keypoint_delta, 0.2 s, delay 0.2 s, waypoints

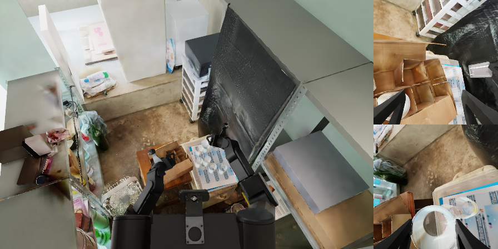R 161 1167 667, -50 65 57, 83 54 11, 49. L -81 1138 535, 31 51 80, 78 -62 10, 66. Camera 1289, 1 84 55, 100 -2 0

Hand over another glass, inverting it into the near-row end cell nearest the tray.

R500498473480456497440472491 L481509498509441507543483509
